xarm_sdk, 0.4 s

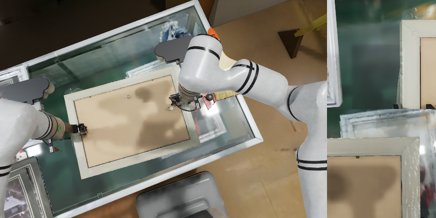R 382 -115 31, 0 1 -100, -8 -100 -1, 25. L 405 212 32, 0 -1 -100, -9 -100 1, 41. Camera 248 1 755, 18 -7 -98, -36 -93 0
right.set_servo_cartesian([381.8, -115.2, 31.0, -179.3, -0.2, -4.7])
right.set_gripper_position(337)
left.set_servo_cartesian([404.5, 211.9, 31.8, 179.3, -0.3, -5.4])
left.set_gripper_position(568)

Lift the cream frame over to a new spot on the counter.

right.set_gripper_position(275)
left.set_servo_cartesian([404.7, 211.7, 31.7, 179.5, -0.1, -5.4])
left.set_gripper_position(546)
